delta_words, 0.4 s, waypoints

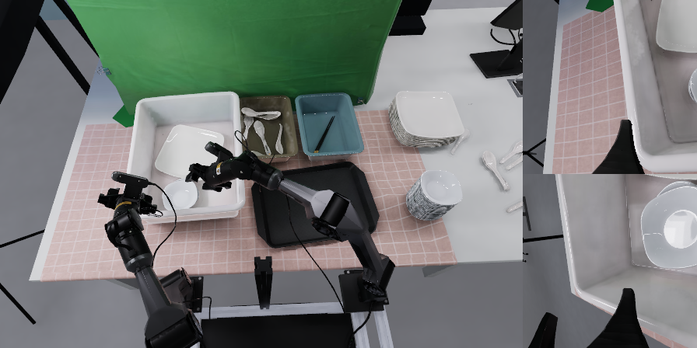R -210 844 441, -73 68 12, 68 74 -5, 59. L -387 792 373, -34 66 67, 88 48 -2, 60. Camera 1055, -1 87 48, 100 1 0

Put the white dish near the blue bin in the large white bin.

done
